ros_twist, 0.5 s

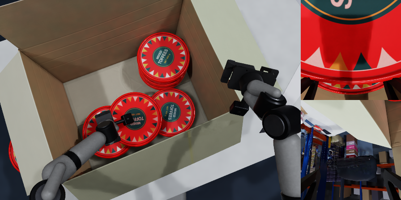R 550 -273 627, 68 -18 -71, 24 97 -1, 89. L 414 185 199, -2 7 -100, -94 -35 -1, 89. Camera 320 5 1356, 19 0 -98, -2 -100 0

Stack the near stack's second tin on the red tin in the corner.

right_twist: {linear: {x: 0.000, y: 0.000, z: 0.000}, angular: {x: 0.00, y: 0.00, z: 0.00}}
right_gripper: {position: 0.090}
left_twist: {linear: {x: 0.035, y: -0.114, z: 0.000}, angular: {x: -0.10, y: -0.03, z: -0.02}}
left_gripper: {position: 0.090}
